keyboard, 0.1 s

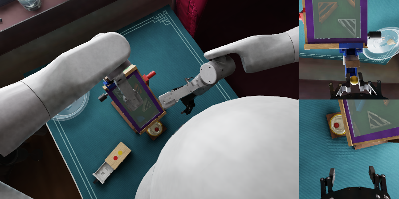R 114 772 196, -30 94 -14, -50 -3 86, 70. L -152 634 270, -25 93 27, -74 0 -67, 16. Camera 916, 0 97 26, 100 0 0

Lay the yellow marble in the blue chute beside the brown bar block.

L> a2 f3 w2 x16
